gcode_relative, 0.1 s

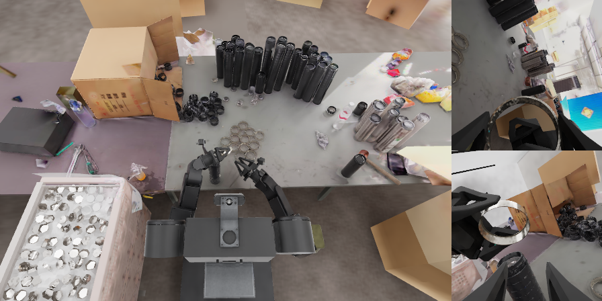R 417 -59 277, 64 75 17, 74 -55 -40, 37. L 447 7 322, 55 -82 -15, -28 -35 89, 65. Camera -153 15 1311, 52 -1 -85, -1 -100 0

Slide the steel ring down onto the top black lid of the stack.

T1 G91 G1 X-9.3 Y4.0 Z1.1 A-6.7 B0.7 C1.4 S78.4
T2 G91 G1 X-0.6 Y7.2 Z-2.2 A4.3 B-5.1 C-0.1 S24.7
